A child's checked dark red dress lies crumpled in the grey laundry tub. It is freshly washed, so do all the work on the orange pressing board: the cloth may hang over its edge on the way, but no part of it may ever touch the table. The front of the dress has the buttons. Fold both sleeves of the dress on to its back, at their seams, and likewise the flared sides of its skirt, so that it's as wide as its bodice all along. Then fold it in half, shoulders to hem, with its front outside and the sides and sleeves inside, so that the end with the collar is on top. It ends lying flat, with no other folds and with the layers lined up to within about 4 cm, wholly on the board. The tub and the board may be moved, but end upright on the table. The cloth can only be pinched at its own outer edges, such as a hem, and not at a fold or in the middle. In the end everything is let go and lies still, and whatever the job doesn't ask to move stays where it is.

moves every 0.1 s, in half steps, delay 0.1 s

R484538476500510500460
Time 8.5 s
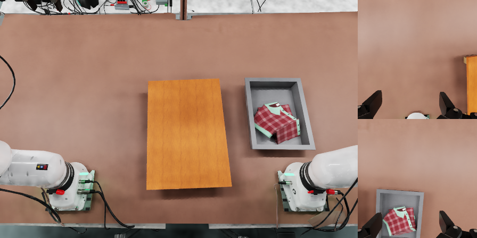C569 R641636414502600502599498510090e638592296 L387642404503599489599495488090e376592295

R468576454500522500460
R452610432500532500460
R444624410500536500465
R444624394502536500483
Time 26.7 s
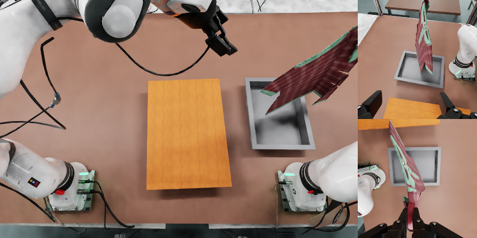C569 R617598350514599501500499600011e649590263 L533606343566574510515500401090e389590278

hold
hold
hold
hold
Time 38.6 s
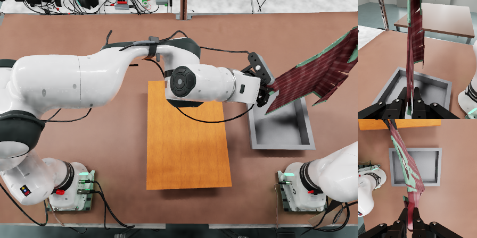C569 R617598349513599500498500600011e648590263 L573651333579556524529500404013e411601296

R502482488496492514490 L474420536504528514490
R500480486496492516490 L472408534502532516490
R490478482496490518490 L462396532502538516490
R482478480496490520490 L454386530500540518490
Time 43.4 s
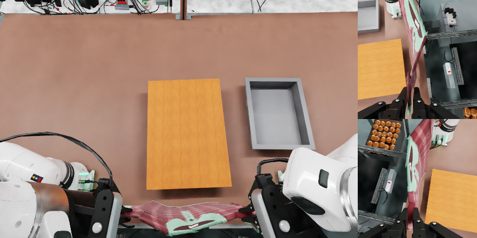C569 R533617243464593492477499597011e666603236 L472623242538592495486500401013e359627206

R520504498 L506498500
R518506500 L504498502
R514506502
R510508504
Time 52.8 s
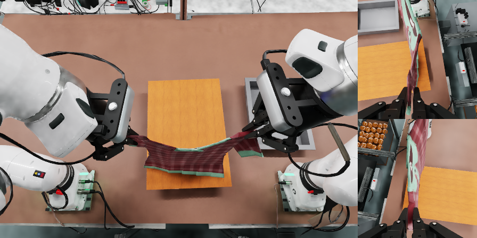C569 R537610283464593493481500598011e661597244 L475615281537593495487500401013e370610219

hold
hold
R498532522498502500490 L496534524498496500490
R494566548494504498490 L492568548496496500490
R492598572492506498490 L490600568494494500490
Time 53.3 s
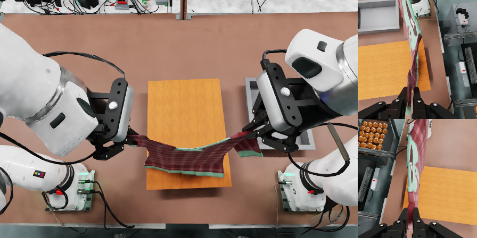C569 R537611283464593493481500598011e660597244 L475617282536593494488499401013e370610219

R488620586490506500490 L492618582494496498490
R486628588490506502490 L492624584494496496490
R488626584490508502490 L492622582494498496490
R488622578488508504490 L492620578494498496490
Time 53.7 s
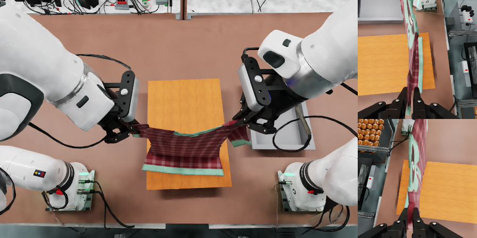C569 R536626296466594490483504599011e659596246 L473632293535593492493494400013e372610219

R488620576488508504490 L496618576492498496490
R486618574488508504490 L500616574490498494490
R486618574488506504490 L506616574488500494490
R486616576486506504490 L512612574486502492490
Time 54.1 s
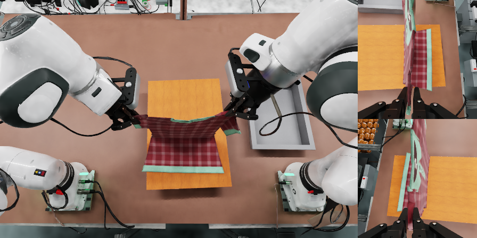C569 R535643309467594488487508599011e655594249 L469649306533594492497492400013e374609220

R486614578484506504490 L518610576482502492490
R486610584482506504490 L522606580478502492490
R486606588480506504490 L524604582476502492490
R486604592480506502490 L528600586474504492490
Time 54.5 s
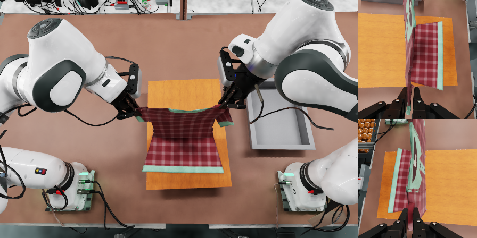C569 R534659322467593482489515598011e648591257 L466665318533594489500488401013e378604226

R486602594478506502490 L530598588472504490490
R482598594478504502490 L532598588470504492490
R478594596478504502490 L532598590470504492490
R474592600478504502490 L532596592472504494490
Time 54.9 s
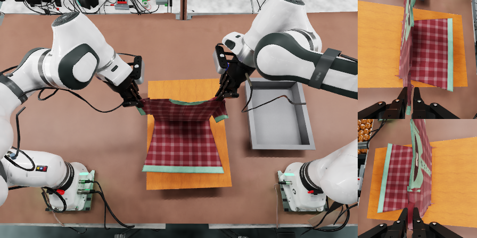C569 R535675336468591474491524597011e639589269 L466679332534592480502478402013e383596243

R474592600478504500490 L530596594474506494490
R474594600476504500490 L528598594472506496490
R474594596474504500490 L528598592470506496490
R476592592468504500490 L530598592466506496490
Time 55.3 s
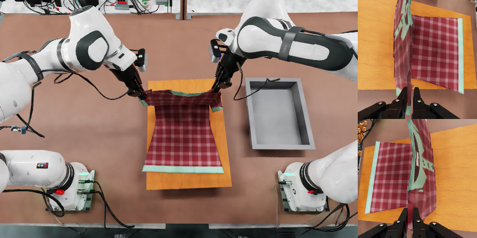C569 R535689351468589466493534594011e627591286 L465691346535589471503468405013e386591267

R476590592466504500490 L532598590462504496490
R476590592464504498490 L534598590460502496490
R474590592462504498490 L534598590458500496490
R472588588462502498490 L534596584456500496490
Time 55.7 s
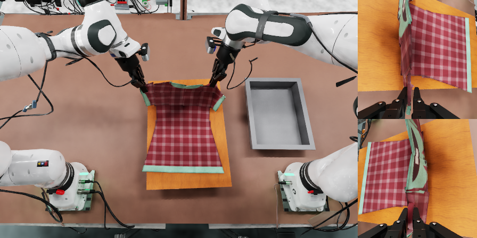C569 R535703365469583453496548588011e616599305 L465703360534584458503455411013e385593295

R472584586462502500490 L530590578454500498490
R470576584462502500490 L530582570454502498490
R470570580462502500490 L530578566454504498490
R470562578462502500490 L532572562456504498490
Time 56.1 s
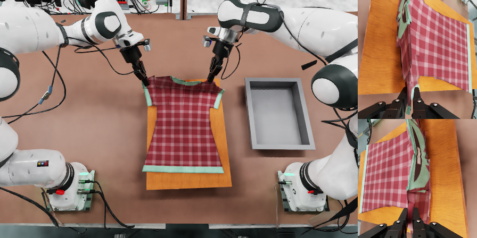C569 R535715378470574439497563578011e609616324 L464714373536574444504439421013e383606321

R468560576462502498490 L534572560456506500490
R468540554472502498490 L536558538468506500490
R468526534482502500490 L536546518480506500490
R468508514492502500490 L536534498488506500490
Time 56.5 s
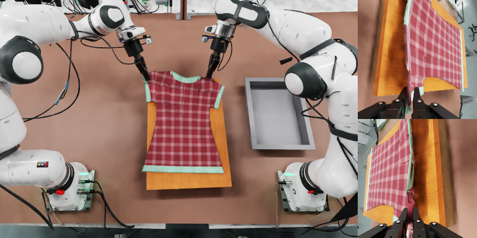C569 R535724387471563428497575566011e606637339 L464720383537563432503426433013e383621338

R468492502 L530522484494506502490
R470482496 L526516480496506504490
R474484494 L522516478496506504490
R480492492 L520518480496504502490
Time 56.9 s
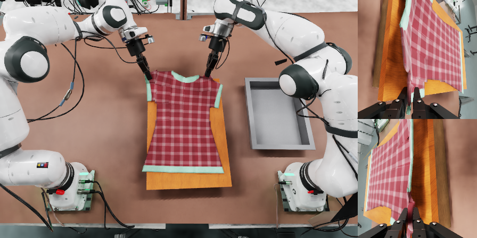C569 R533724389471562427496576565011e605643342 L466722384537562430503424435013e384626341

R488502492 L514518488
R494506494 L506514496
R498506496 L500510502
R500506498 L498504506
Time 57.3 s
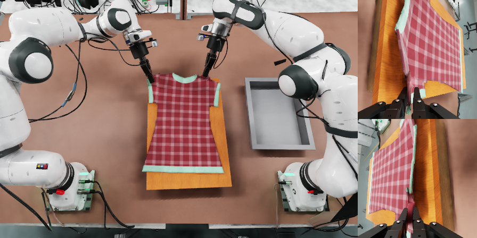C569 R531723388471561427497576565011e605643342 L468724381535561429502424436013e386626341

R502506500 L500500506
R502504502 L500496502
L500494500
L500494498
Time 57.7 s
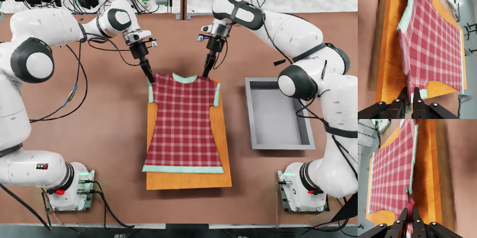C569 R531724388470561426498577564011e605644342 L468725382535561429503423436013e386628342

L500494496
L500496496
L500496496
L500496496
L500498496
L500498496
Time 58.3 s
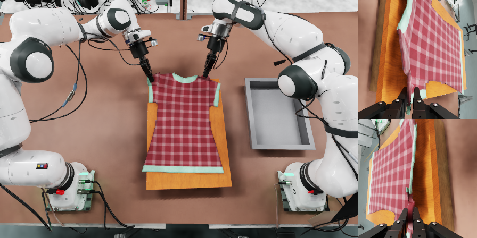C569 R531724388470561426498577564011e605644342 L468724382536561429502423436013e386627342

L500500496
L498500496
R500516512 L498516508
R500532524 L498532520
R500530524 L498532520
R498526520 L500528520
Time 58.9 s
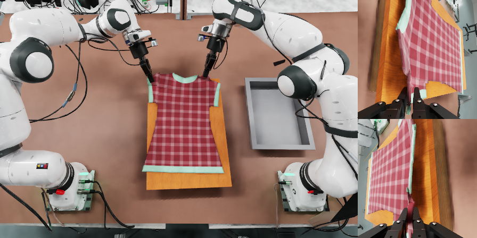C569 R531725389470561427498576565011e604645342 L468725382536560429502423436013e385628342

R500516514 L502522520
R500506510 L502516518
R502498506 L502512518
R502496506 L502510514
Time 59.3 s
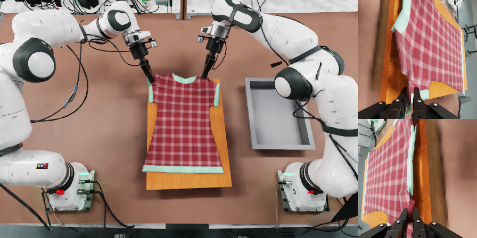C569 R530728391470562427498576565011e604649343 L468727383537560429503423437013e385630343

R504496502 L502508508
R504500502 L502506502
R504502500 L502504498
hold
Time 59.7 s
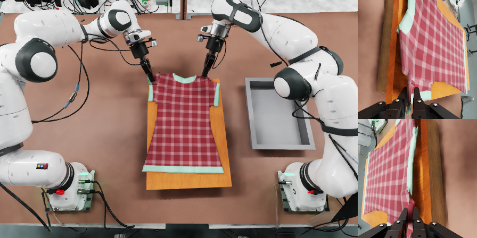C569 R530728391470562427497576565011e604650343 L468728385536560429502423436013e386631344

hold
L496498500
L496498500
hold
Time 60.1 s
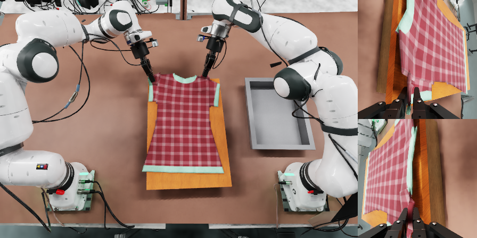C569 R531728391470561427498576564011e604650344 L468728385536561429502423436013e387632344

hold
hold
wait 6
R502500500500500500525 L500498498500500500523
R502498500500500500525 L500498498500500500523
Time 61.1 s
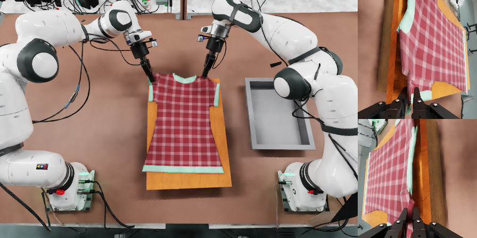C569 R531728391470561427498576564011e604650344 L468728385536561429502423436013e386632344

R502498500500500500525 L500498498500500500523
R502498500500500500513 L500498498500500500513
hold
hold
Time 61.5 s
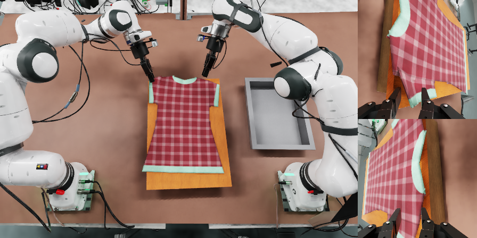C569 R531728392470561427498576564036e604650344 L468728385536561429502423436036e386632344

hold
hold
hold
hold
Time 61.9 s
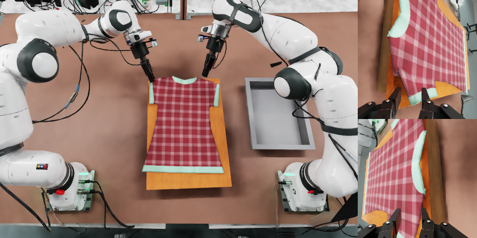C569 R531728392470561427498576564036e604650344 L468728385536561429502423436036e386632344

hold
R508482512500504498500 L492480504502498504500
R514464524502506496500 L484462510502496506500
R520458520504518488500 L480454488506486512500
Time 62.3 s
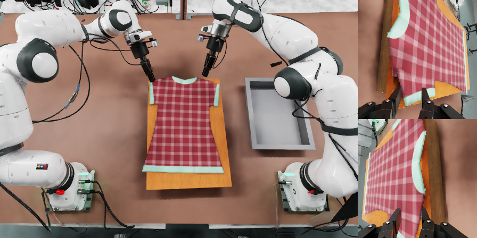C569 R531727392470561427498576564036e605649344 L468727385536561429502423436036e386630343

R524458512508528482500 L478454462510478518500
R526470488512542472500 L482466414516466528500
R528482464514554464500 L488476374520456532500
R534488440516562458500 L488482342522450536500
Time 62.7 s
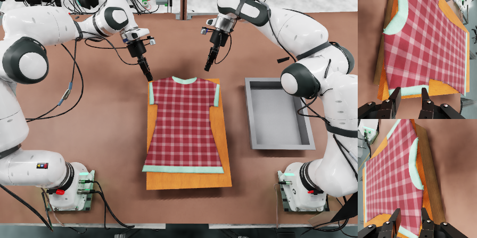C569 R533722396466567434514573566036e607640341 L466722381536567435513427433036e385620336

R538490424518566456500 L480486328524448540500
R540490418518568458500 L472490328526444542500
R544490418518570458500 L470490334530444542500
R546492422518572458500 L472490342532442540500
